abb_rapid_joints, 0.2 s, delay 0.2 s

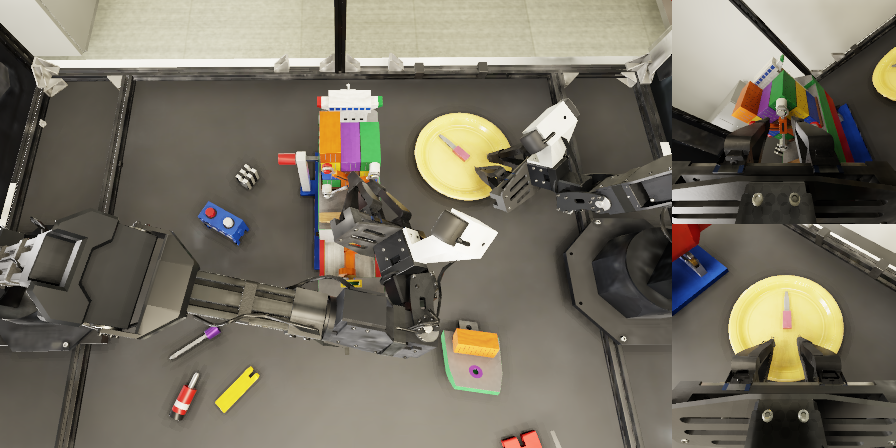R joints -38 -4 74 -163 29 170, 204 -254 40, 56 51 -65, 67 -74 0, 30. L joints -11 49 -32 73 109 -63, 103 -27 191, 96 23 -17, 3 -68 -73, 28. Camera -119 9 684, 32 0 -95, -1 -100 -1
T_ROB_R: MoveAbsJ [-37.8,-3.8,74.2,-163.2,29.4,170.3], vmax, fine, tool0;
T_ROB_R: g_MoveTo 30.0;
T_ROB_L: MoveAbsJ [-10.7,48.5,-32.0,73.4,109.2,-63.0], vmax, fine, tool0;
T_ROB_L: g_MoveTo 27.7;

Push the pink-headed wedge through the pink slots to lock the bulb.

T_ROB_R: MoveAbsJ [-41.3,7.6,68.8,-171.7,36.0,175.3], vmax, fine, tool0;
T_ROB_R: g_MoveTo 29.6;
T_ROB_L: MoveAbsJ [-12.8,50.7,-36.0,73.4,110.9,-60.8], vmax, fine, tool0;
T_ROB_L: g_MoveTo 29.7;
